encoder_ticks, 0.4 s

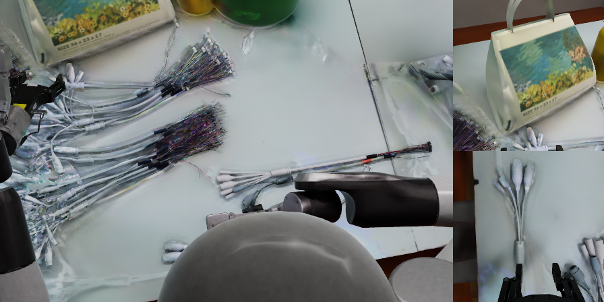R joints 45 53 -81 -136 38 64 14, 188 -36 69, 2 41 -91, 100 -4 0, 42. L joints -16 31 -4 -96 -13 55 -27, 570 334 170, 79 -19 -58, -26 -97 -4, 69. Camera 108 23 1088, 25 -5 -97, -19 -98 0
2561,2648,1124,504,2478,2779,2204,42,1868,2399,2002,960,1906,2673,1741,69

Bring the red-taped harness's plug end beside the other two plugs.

2552,2630,1111,496,2513,2787,2147,43,1868,2399,2002,960,1906,2673,1741,69
